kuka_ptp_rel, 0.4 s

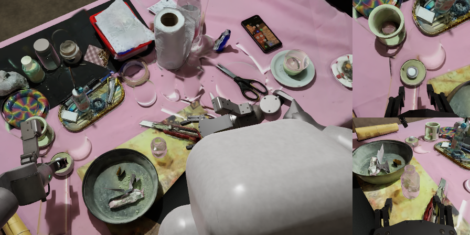R joints 29 33 -58 -67 30 -15 54, 371 10 92, -1 95 -31, 100 1 0, 72. L joints 11 94 27 -116 -109 17 30, 352 402 105, 47 4 -88, 10 -99 1, 41. Camera 5 113 1034, 41 -8 -91, -19 -98 0

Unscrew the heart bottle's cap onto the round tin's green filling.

R: GRIP(72.4)
L: PTP_REL {A1 -1.32, A2 11.70, A3 7.17, A4 -6.51, A5 -4.59, A6 -9.25, A7 -3.71}
L: GRIP(41.8)
